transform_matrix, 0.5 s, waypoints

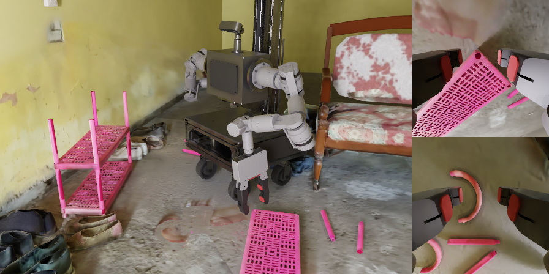R -423 -415 104, -25 10 -96, 33 94 1, 106. L 158 368 101, -15 3 -99, -99 6 15, 106. Camera 1239 1547 1042, -52 -78 -34, -83 56 0
right matrix: -0.911 0.329 -0.250 -0.423 0.314 0.944 0.097 -0.415 0.268 0.010 -0.963 0.104; gripper: 0.106
left matrix: -0.067 -0.987 -0.148 0.158 -0.997 0.062 0.034 0.368 -0.025 0.150 -0.988 0.101; gripper: 0.106

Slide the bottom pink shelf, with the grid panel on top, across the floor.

right matrix: -0.916 0.323 -0.240 -0.419 0.309 0.946 0.093 -0.417 0.257 0.011 -0.966 0.100
left matrix: -0.064 -0.987 -0.150 0.158 -0.998 0.059 0.037 0.368 -0.027 0.152 -0.988 0.077
